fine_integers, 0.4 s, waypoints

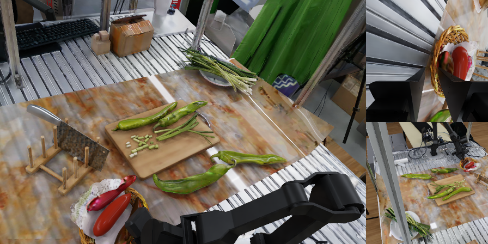R 196 238 32, 50 27 -82, 76 31 57, 26. Camera -28 479 804, 48 -53 -69, -55 -80 23
19636,23835,3187,15212,22954,7619,2558

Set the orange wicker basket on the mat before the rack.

19727,24010,3321,15205,22915,7734,2216
